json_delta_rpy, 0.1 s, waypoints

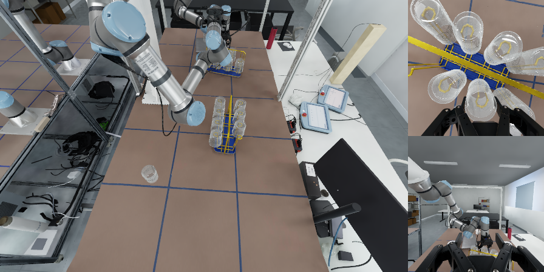R 418 62 552, 2 100 -4, 100 -2 1, 88. L 507 438 163, 0 0 -100, -99 -14 0, 71. Camera 403 -1122 1004, -2 57 -82, 100 5 1

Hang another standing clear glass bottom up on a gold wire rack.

{"right": {"position": {"x": -0.5, "y": -0.2, "z": -0.1}, "rotation": {"roll": 0.3, "pitch": 0.1, "yaw": 0.0}}, "left": {"position": {"x": -0.1, "y": -0.2, "z": 10.0}, "rotation": {"roll": 0.0, "pitch": 0.1, "yaw": -0.2}, "grip": 0.90}}
